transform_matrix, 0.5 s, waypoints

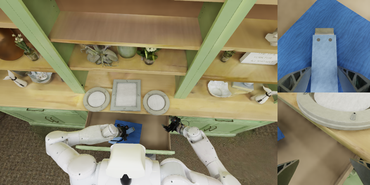R 372 -275 187, 51 49 -71, 69 -73 0, 87. L 289 66 93, 20 -35 -91, -86 -52 1, 40. Camera 41 -38 1353, 46 1 -89, 4 -100 1
right matrix: 0.515 0.688 0.511 0.372 0.487 -0.725 0.486 -0.275 0.705 -0.001 -0.709 0.187; gripper: 0.087
left matrix: 0.474 -0.857 0.201 0.289 -0.781 -0.515 -0.352 0.066 0.406 0.010 -0.914 0.093; gripper: 0.040

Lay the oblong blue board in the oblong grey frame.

right matrix: 0.514 0.689 0.511 0.372 0.488 -0.725 0.487 -0.275 0.706 -0.001 -0.708 0.187
left matrix: 0.471 -0.856 0.214 0.294 -0.778 -0.517 -0.358 0.065 0.417 0.002 -0.909 0.104; gripper: 0.026
